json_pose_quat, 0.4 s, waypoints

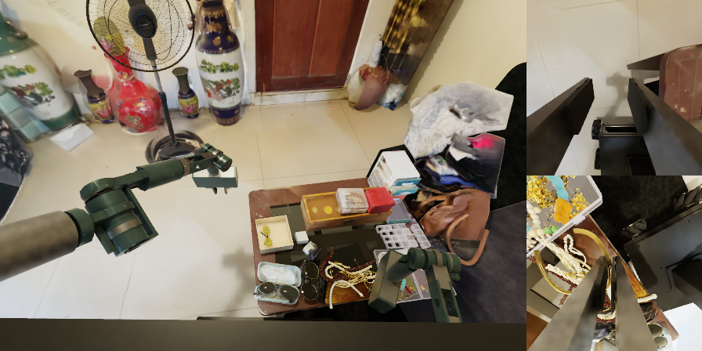R 311 -341 65, -1 0 -100, -87 49 1, 5. L 677 179 87, 18 0 -98, 0 -100 0, 35. Base. Camera 108 0 913, 62 1 -79, 1 -100 0
{"right": {"position": [0.311, -0.341, 0.065], "rotation": [0.006, 0.505, -0.863, -0.002], "gripper": 0.005}, "left": {"position": [0.677, 0.179, 0.087], "rotation": [0.002, -0.996, -0.001, -0.088], "gripper": 0.035}, "base": [0.000, 0.000, 0.000]}

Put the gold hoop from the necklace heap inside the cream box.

{"right": {"position": [0.373, -0.246, 0.064], "rotation": [-0.065, 0.679, -0.731, -0.041], "gripper": 0.000}, "left": {"rotation": [0.002, -0.996, -0.002, -0.087], "gripper": 0.034}}
